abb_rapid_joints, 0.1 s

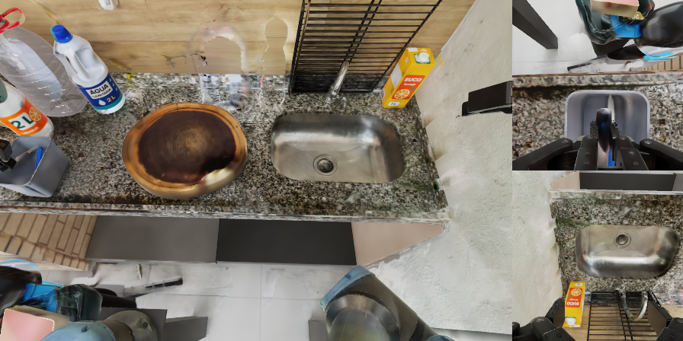R joints 45 -128 111 -96 -71 -40, 371 -358 420, 49 -1 -87, -1 100 -1, 87. L joints 116 -80 104 -111 -89 29, 403 655 150, -7 1 -100, 5 100 0, 14. Camera 87 -6 745, 46 2 -89, 3 -100 -1
T_ROB_R: MoveAbsJ [45.4,-128.1,111.4,-96.2,-70.7,-40.5], vmax, fine, tool0;
T_ROB_R: g_MoveTo 87.4;
T_ROB_L: MoveAbsJ [115.6,-79.6,104.1,-111.3,-88.6,28.9], vmax, fine, tool0;
T_ROB_L: g_MoveTo 14.2;

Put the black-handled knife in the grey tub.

T_ROB_L: MoveAbsJ [115.6,-78.5,105.7,-113.8,-88.6,29.0], vmax, fine, tool0;
T_ROB_L: g_MoveTo 0.0;
